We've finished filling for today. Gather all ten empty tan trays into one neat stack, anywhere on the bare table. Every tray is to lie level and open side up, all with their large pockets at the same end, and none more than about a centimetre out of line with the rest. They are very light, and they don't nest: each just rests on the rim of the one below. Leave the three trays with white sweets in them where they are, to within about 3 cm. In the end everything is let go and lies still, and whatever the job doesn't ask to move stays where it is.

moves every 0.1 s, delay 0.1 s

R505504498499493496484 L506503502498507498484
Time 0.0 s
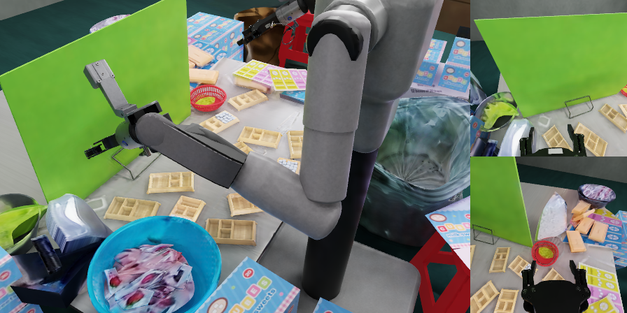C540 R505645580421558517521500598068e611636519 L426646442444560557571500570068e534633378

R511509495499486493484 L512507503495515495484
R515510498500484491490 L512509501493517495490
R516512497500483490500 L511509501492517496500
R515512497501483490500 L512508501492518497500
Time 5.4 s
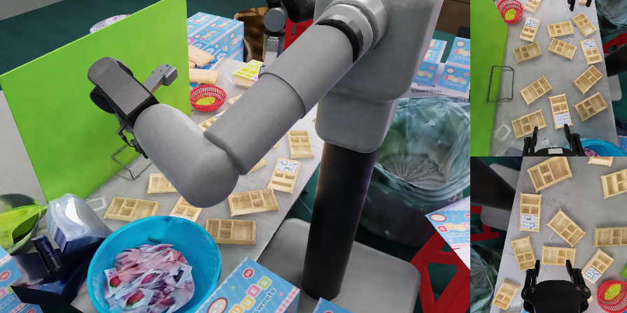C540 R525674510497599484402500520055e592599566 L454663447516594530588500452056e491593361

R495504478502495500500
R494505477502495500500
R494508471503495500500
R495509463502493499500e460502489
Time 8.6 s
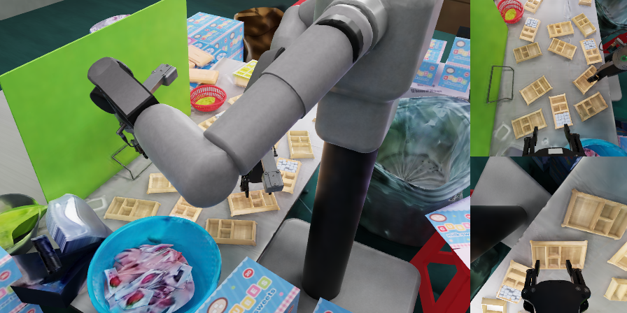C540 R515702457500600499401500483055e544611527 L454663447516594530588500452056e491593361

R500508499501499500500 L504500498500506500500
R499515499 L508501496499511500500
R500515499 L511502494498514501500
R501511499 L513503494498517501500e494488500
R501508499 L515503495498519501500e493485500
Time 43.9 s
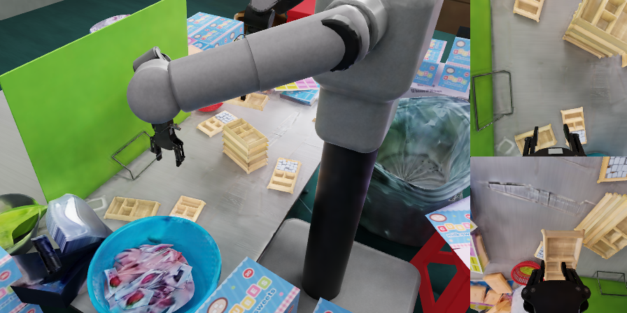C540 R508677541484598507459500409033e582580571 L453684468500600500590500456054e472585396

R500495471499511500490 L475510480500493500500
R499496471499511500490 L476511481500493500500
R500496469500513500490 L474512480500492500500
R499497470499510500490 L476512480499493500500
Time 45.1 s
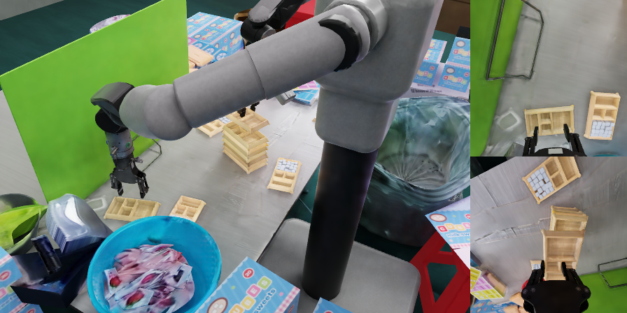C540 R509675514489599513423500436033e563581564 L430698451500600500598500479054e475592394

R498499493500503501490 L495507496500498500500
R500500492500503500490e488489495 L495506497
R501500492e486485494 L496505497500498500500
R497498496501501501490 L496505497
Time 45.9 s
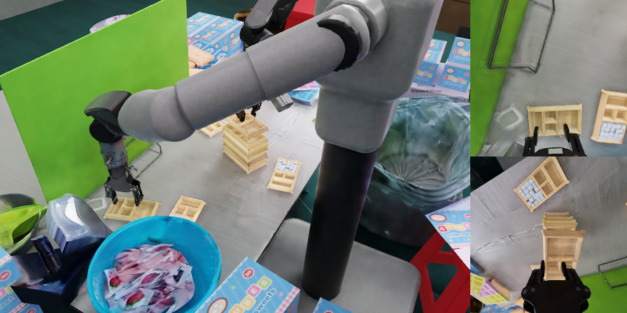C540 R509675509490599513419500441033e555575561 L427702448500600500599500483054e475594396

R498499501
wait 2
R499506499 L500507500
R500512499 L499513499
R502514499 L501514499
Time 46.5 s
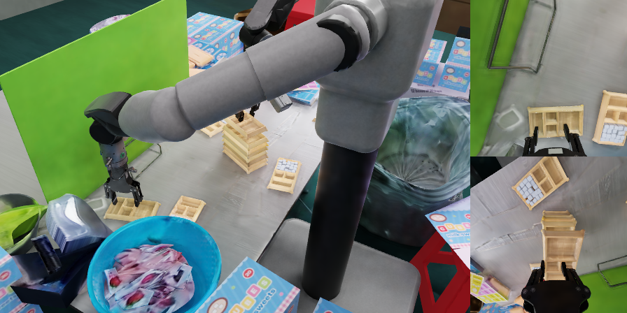C540 R508678509490599514419500441033e554575560 L427705448500600500599500483054e476596398

R502512499e493498495 L500511499
R501508499e492494495 L500508500
R499504501 L500506500
R498502501501500501516 L500503500499500500470
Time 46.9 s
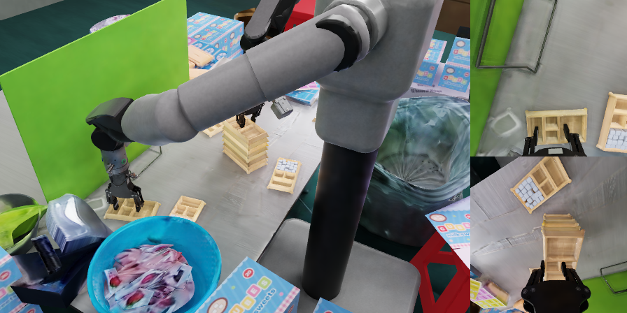C540 R509681509490599514419500441033e552575559 L427708448500600500599500483054e476598400

R499501500500500501516 L500501500499500500470
R500499499500500500511 L500499500500500500481
R501496499e497491498 L500498498500500500490
R501486499e498484500 L500487498500500500490
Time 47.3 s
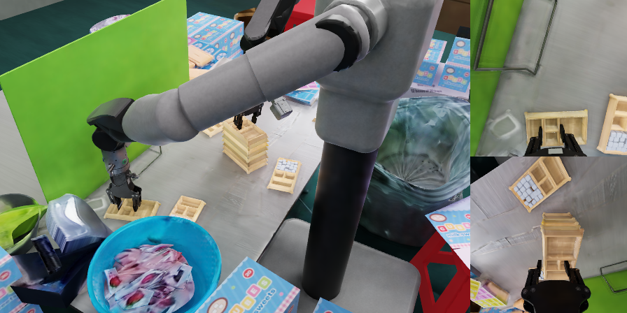C540 R509681509490599514419500442047e552573559 L427708449500600500599500483035e476597399

R498476501 L499475498499499500490
R509480509499499500507 L505469505500503500490
R521488516499498500507 L513470511500507500490
R518495514499499500505 L511481508500505500490
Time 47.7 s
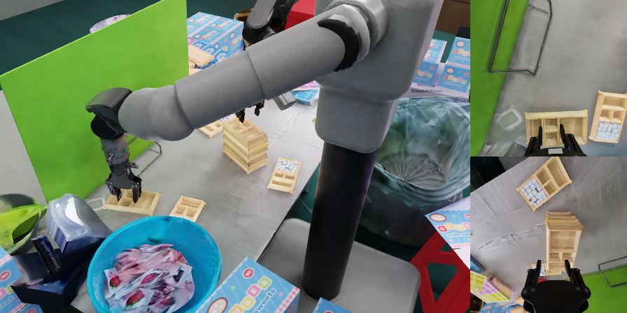C540 R514674513490599513420500440054e557567562 L431697452500600500598500478035e475592395

R519498513499499499500 L513483510500505500490
R524499518499498500500e525491513 L519481512499507500490
R530500521499498499500 L523477517500508500490
R521499515 L516484511500505501490e500497494
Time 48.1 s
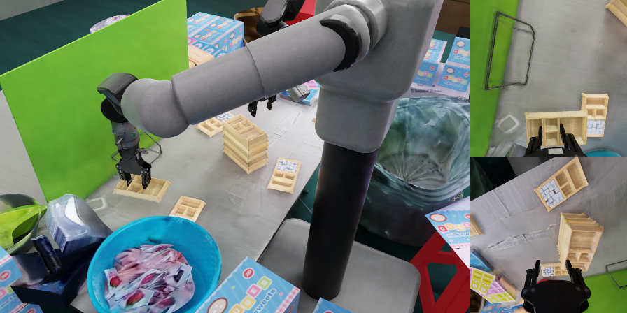C540 R523674519491599511422500438054e566565567 L438690457500600500596500471035e474589393

R519500514499499499500 L517487511500505501490e500499496
R524502517e539504513 L524486516500507499490
R530503521498499499500e548508514 L527483520500508499490
R523503512 L517488514500505500490
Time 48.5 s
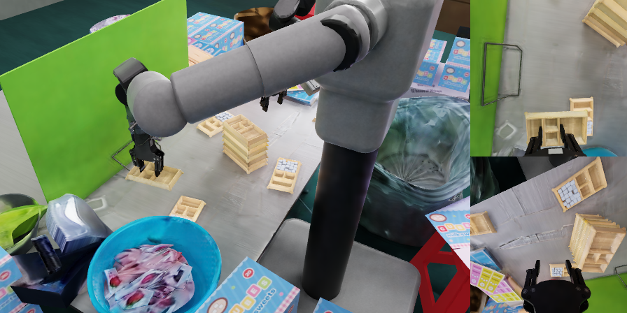C540 R532674525491599510424500436054e578564571 L446684463500600500593500463035e473587392

R522504513499500499500 L519491514500506500490
R525504517499498499500 L524490516500507501490
R530505520498499498500e554511503 L529487521500508500490
R520503514e545514501 L520491515500506500490
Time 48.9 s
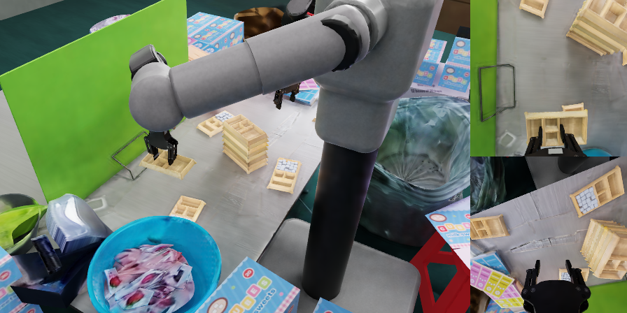C540 R541676532493599508426500433054e593566573 L455680469500600500589500455035e473586395

R523506512498501499500 L519492515500506500490
R526507516498498499500 L524492517499507500490
R530508519 L529490521500508500490
R520505514e535506492 L520493515500506500490
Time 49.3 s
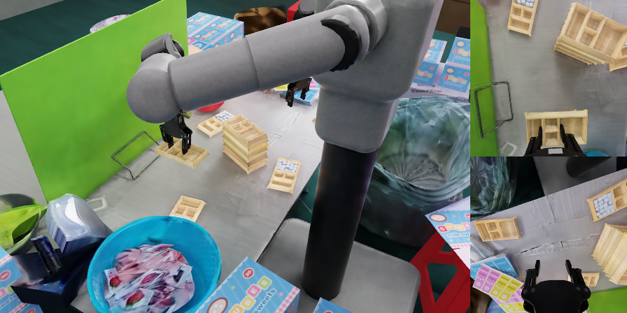C540 R551679539494600506427500432054e610569572 L464677477500600500585500447035e472585400

R520506513499500499500e533507491 L520495514500506500490
R526509516498498498500 L524494517499507501490
R531511519 L530493521500508500490e497492523
R521508514 L521495515500506500490e498491517
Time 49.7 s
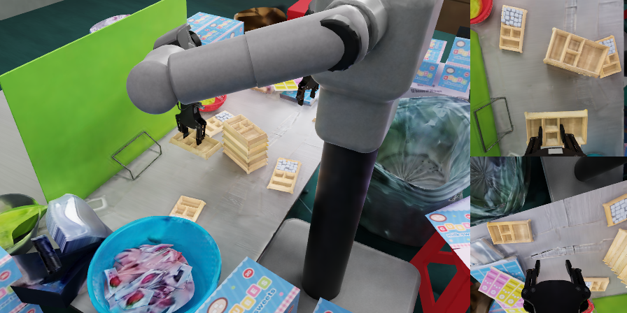C540 R560682545494600505429499430054e623570568 L475674484501600500580500440035e471584406

R522510513499500498500 L518495514499506501490
R525512516498498498500 L524495518499507501490
R530514520 L529495521500508500490
R522510514499500499500 L521497514500506500490
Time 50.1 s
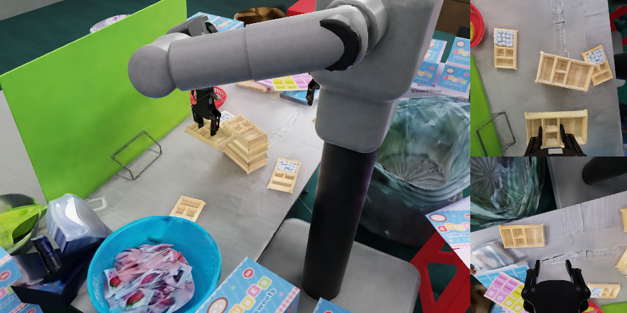C540 R569686551496600503430499429054e631569564 L484672491500600500574500432035e471583414

R521512512499499498500 L520498514500505500490
R523516515 L525498518500507500490
R527518517499499498500 L529498520500508500490e505494529
R522513512 L520499514499505501490e504492523
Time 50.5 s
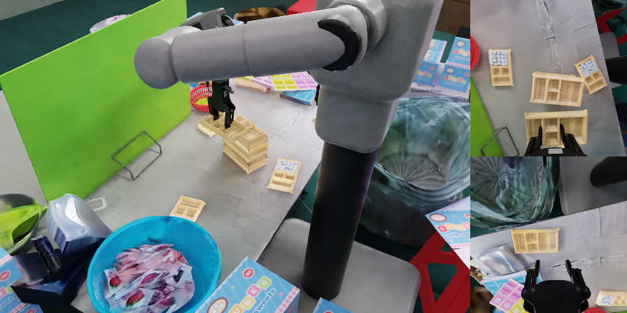C540 R578693558497600502432499427054e634569562 L495671499501600500567500426035e473582423

R516513509 L513500512499504502490
R513514507499499499500e493498505 L513501511500504501490
R513514507e491499505 L514501510500504500490
R512512505 L511502508499503500490
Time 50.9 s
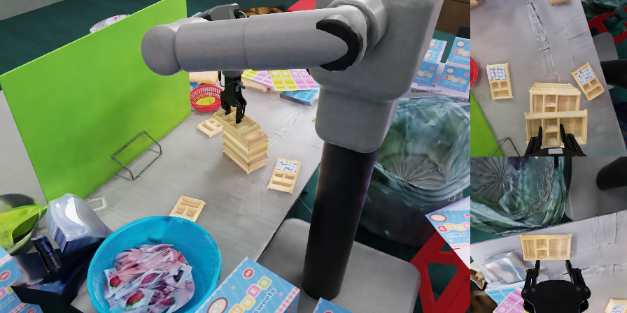C540 R582697561498600501432499426054e634568563 L500671503500600501563500422035e474582429

R510509503499499498500 L509502506499503500490
R505507503 L507502504
R504506503 L505502503500502500490
R505505502 L505502503e502495507
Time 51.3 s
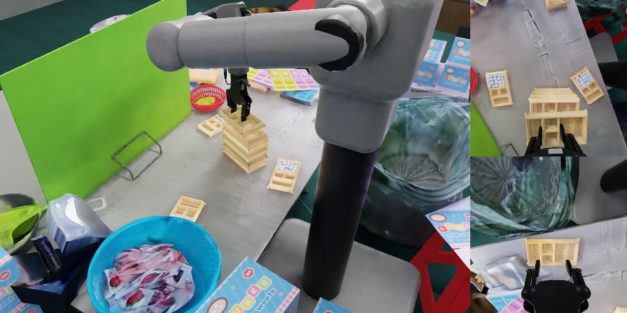C540 R585700562499600500433499426054e632569564 L504672506500600500561500420035e476581433

R505505502 L505501503e502494508
R505505502 L502500504500502501490
R505505502 L502501503
R503503501
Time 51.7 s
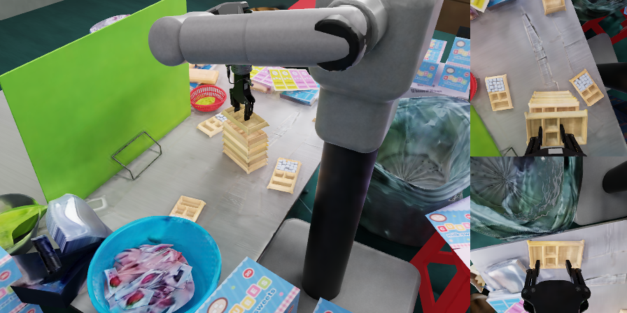C540 R587702563499600500433499426054e632569564 L506672507501600500559500419035e476580435

hold
hold
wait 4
R500506500500499499500 L500506500
R500513501 L500512500500501501490
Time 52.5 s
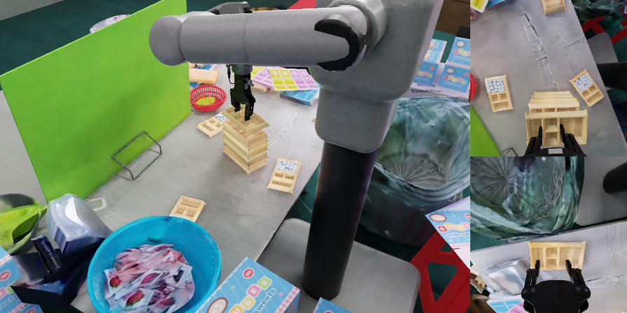C540 R587704563500600500433500425054e630570565 L505673507500600500559500419035e477581436

R501514500 L501513499
R502511499 L502511499
R501508498 L501508500
R501505499 L501506500
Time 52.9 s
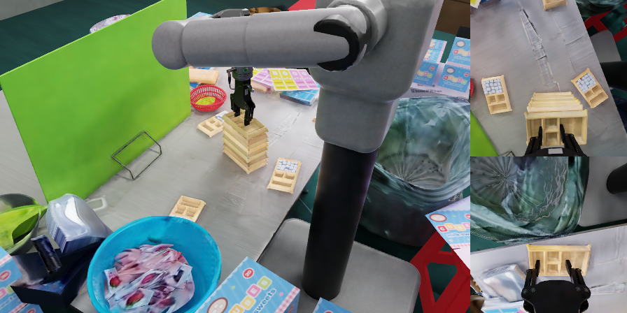C540 R587708563500600500434500425054e627571567 L506677507499600500559500419035e477583436

R501503499499500500469 L500503500500500499515
R501501500500500500469 L500502500500500499515
R500499500500500500481 L500499500500500500511
R501498500500500500490 L501496499
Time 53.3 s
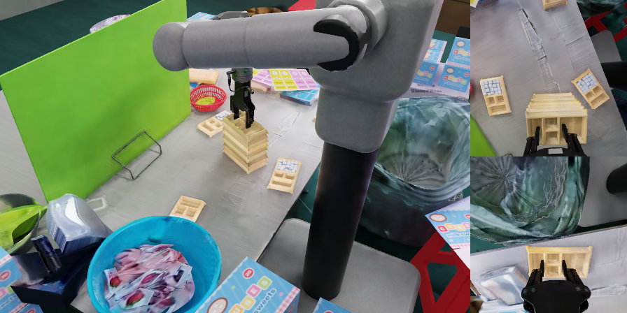C540 R587708563500600500434500425035e627571566 L506678507500600500558500419048e477583436

R500487500500500500490 L500486499
R499475500500500500490 L500476500
R488469497501496501490 L494478496500499500522
R481469493501491501490 L490486490500500500522
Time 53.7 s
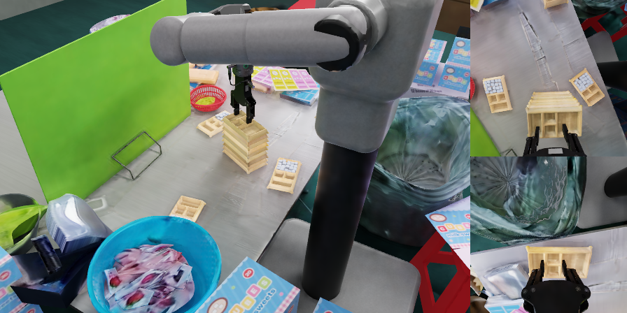C540 R588701562502600500436501423035e631569564 L505671507500600500558500419057e476580435

R475471489500488502490 L487492485500500500513
R473474488500488502490 L487494484
R472474486500488502490 L487495483
R481484492501493502490 L492497490
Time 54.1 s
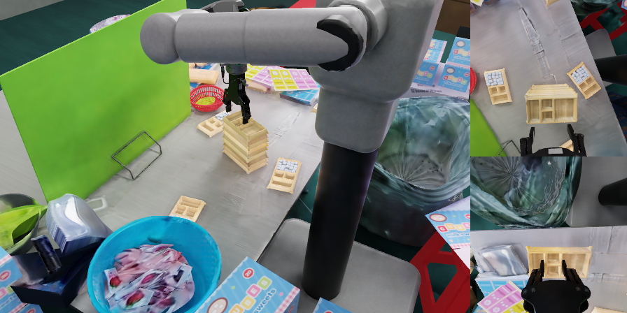C540 R578690556501600499451500413035e633568563 L500669500500600500558500419070e473577428

R480486492501492501490 L492497490
R477483487500489500490 L490497486
R468480482500487502490 L486497483
R480488490500492502490 L492498489e497491491
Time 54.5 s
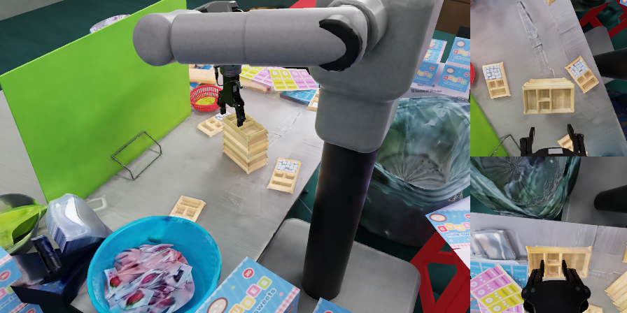C540 R571684551501600500463500407035e631569564 L496668496500600500558500419070e472575424

R479489489500492501490 L492499490e497491491
R475486486500489500490 L488498487
R467483481500487502490 L486498483
R479489489501492502490 L492499489
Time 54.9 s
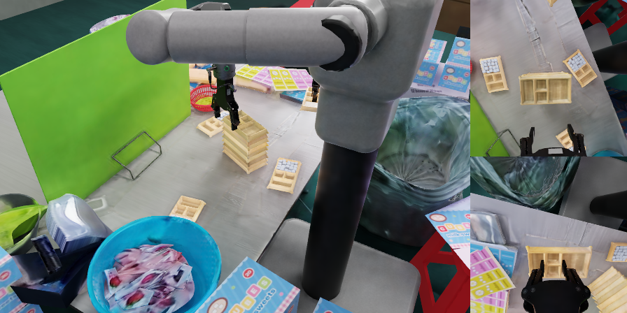C540 R562680545501600499476500403035e624570567 L492667491500600500558500419070e470572419

R479491488500492501490 L492499489
R474489485500489500490 L490499486
R467486482501487501490e472513508 L486499483
R479491489501492501490e485511504 L492499490
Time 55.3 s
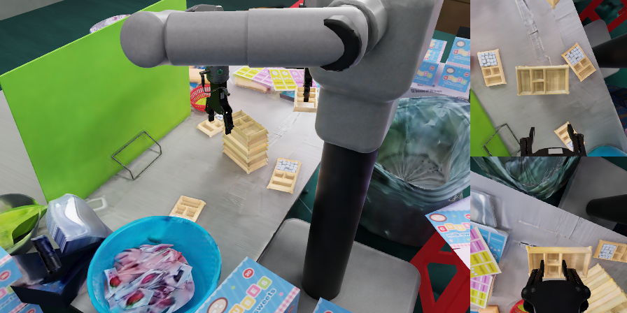C540 R552675540500600501491501400035e614573571 L488667485500600500558500419070e469570413

R482495484499492501490 L492499490
R477493482499489500490 L490500486
R468489481500487501490 L487500482
R478492490501492501490 L492500489
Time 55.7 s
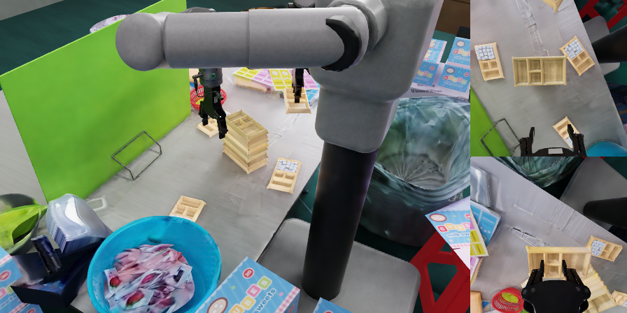C540 R545673533501600499504499400035e606576572 L485667481500600500558500419070e469569408

R478493489500492501490 L492499489
R473493485500489501490 L490500486
R467491481501487501490 L487500483
R479493488501493501490 L493500489
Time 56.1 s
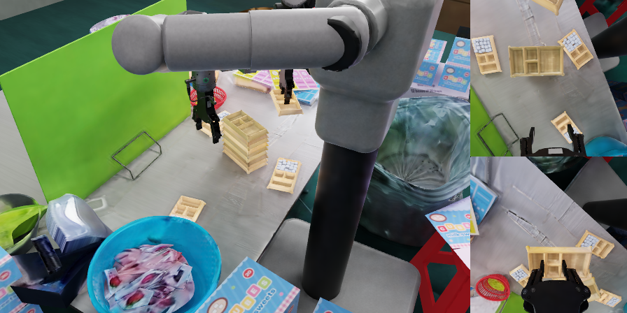C540 R535671526501600500519499402035e592577573 L480667476500600500558500419070e469568402

R478494488500492501490e471492498 L492500489500499500500
R473494485500489501490e463491496 L490500486
R466492483501487501490 L487500483
R480495489501492501490 L493499490
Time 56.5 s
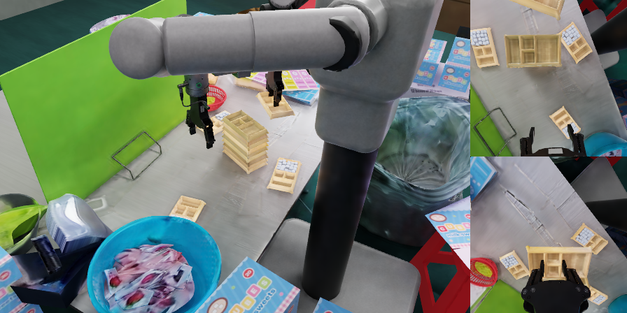C540 R526669521501600500532499405035e580576571 L477668471500600500559500419070e470567398

R479496487500492501490 L492500490
R473496483500489500490e465491489 L490500486
R470496481500489501490e461488487 L488500484
R479496491501492501490 L492500489
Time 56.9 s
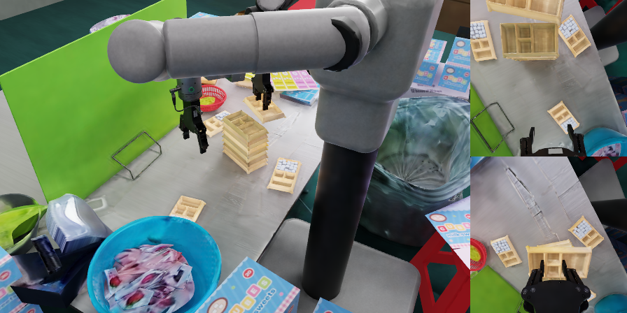C540 R517668514500600499544499410035e568575568 L473668466500600500559500419070e470566393

R484498492501494500490 L494500491
R484499490500494501490 L494500491
R484500489500494501490e480489490 L494500492
R489501491500495500490e481483490 L495500493
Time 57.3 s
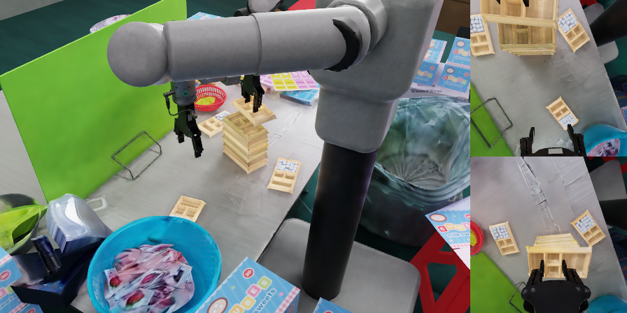C540 R511668509501600499553499415035e560573564 L470668463500600500558500419070e471565390

R488498498502496501490 L496499494
R491498498501497500490 L497499495
R493499497 L497500496
R493499496500498501490e489483492 L497500496
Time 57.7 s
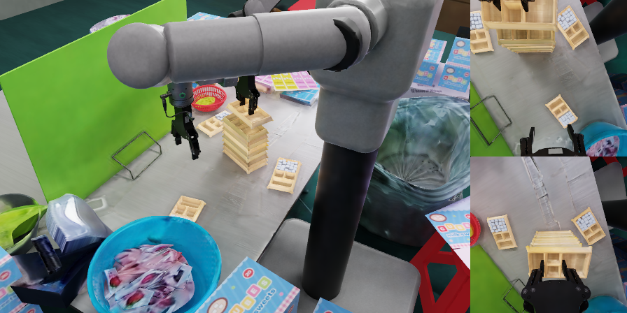C540 R508668509501600500556500417035e555569561 L469668462500600500559500419070e471565388

R494500495500497501490e487479491 L497500496
R492498500501497501490 L497499497
R494498500 L498499497
R497498500e494489495 L499500498
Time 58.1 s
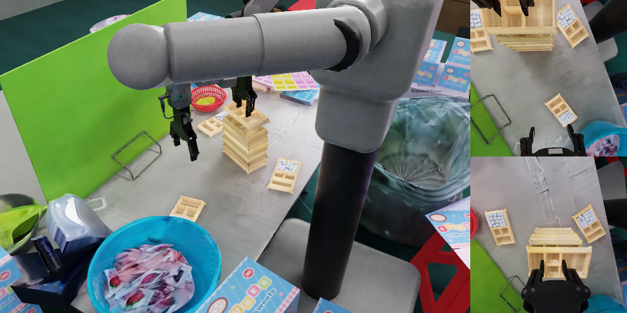C540 R506669507500600499558499419035e552565559 L468668461500600500559500419070e472565387

R498498500e494489495
R498498503
hold
hold
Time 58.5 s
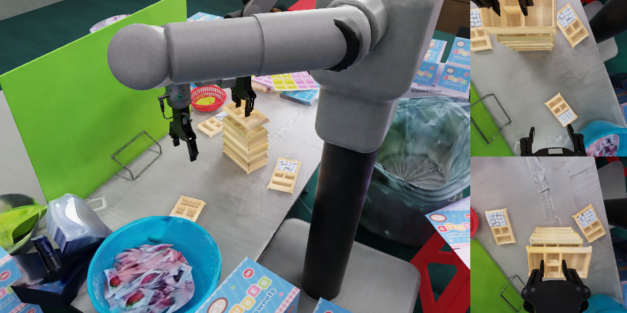C540 R505668507500600500558500419035e550563557 L468668460500600500559500419070e472565387

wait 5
R500506499501499500490
R499513499
R501515499e490495491
R503513499e490489490
R500506502
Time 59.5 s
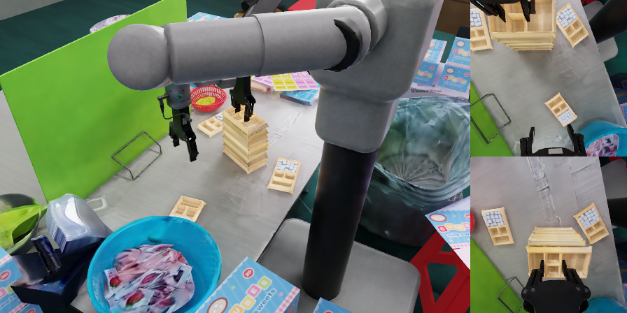C540 R505673507500600500559500419035e548563556 L468668460500600500559500419070e472565387

R500504501
R500503500500500499515
R501502499500500499515e494490493
R501500499500500500511e495487493
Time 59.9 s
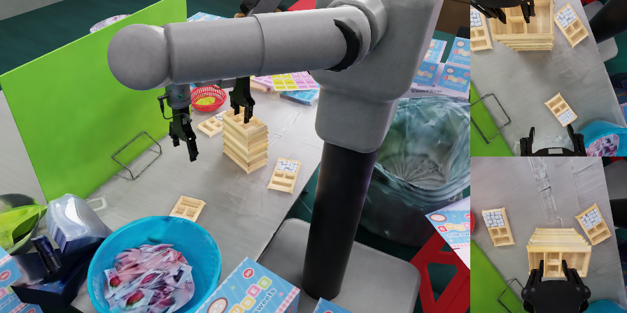C540 R505675506500600500559499419047e547560554 L468668460500600500559500419070e472565387

R500495502
R501485500
R501477499
R498475500500500500522
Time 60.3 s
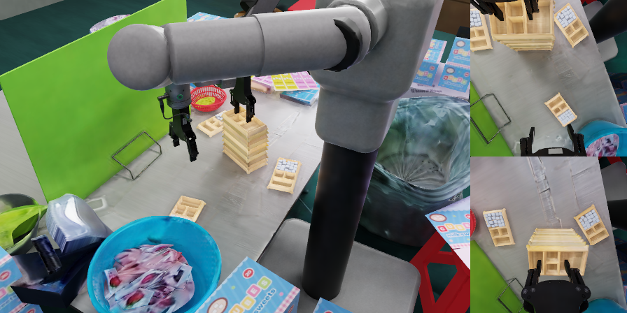C540 R506670507501600500559500419049e547555553 L468668460500600500559500419070e472565387

R499478500500500500522e504478497
R500475499499500501513e505474496
R500472501
R499482501
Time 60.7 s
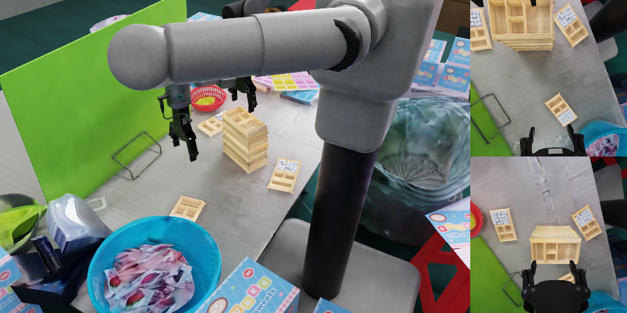C540 R506660507500600500559500419070e548548552 L468668460500600500559500419070e472565387

R499493500
R501499499
R501499498
R501499498
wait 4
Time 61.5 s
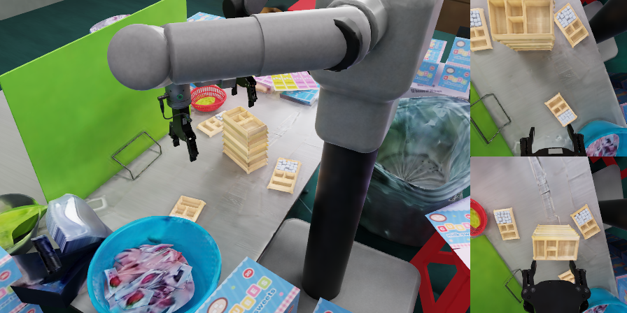C540 R505658507500600500559500419070e550545552 L468668460500600500559500419070e472565387

hold
hold
hold
hold
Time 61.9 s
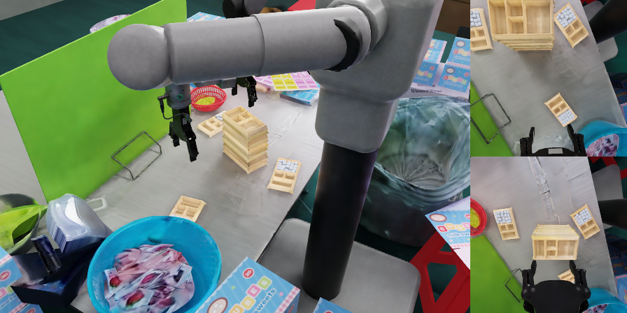C540 R505658507500600500559500419070e550545552 L468668460500600500559500419070e472565387

hold
hold
hold
hold
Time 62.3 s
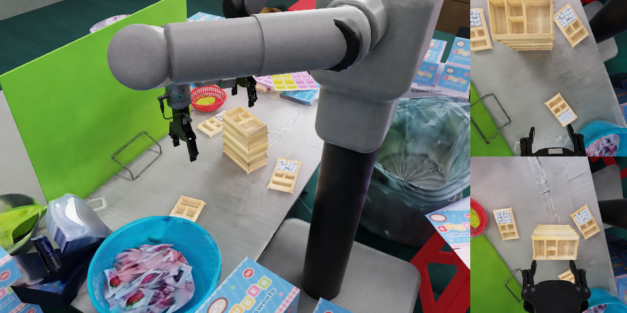C540 R505658507500600500559500419070e550545553 L468668460500600500559500419070e472565387

hold
hold
hold
hold
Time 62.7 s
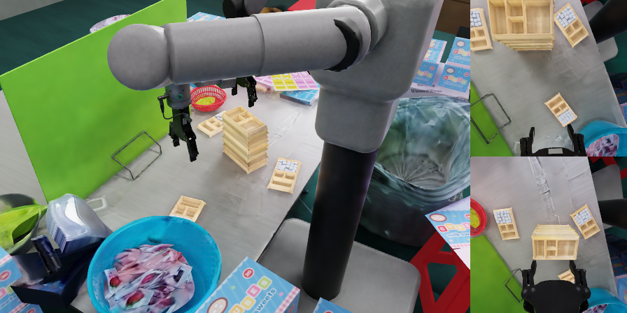C540 R505658507500600500559500419070e550545553 L468668460500600500559500419070e472565387

done
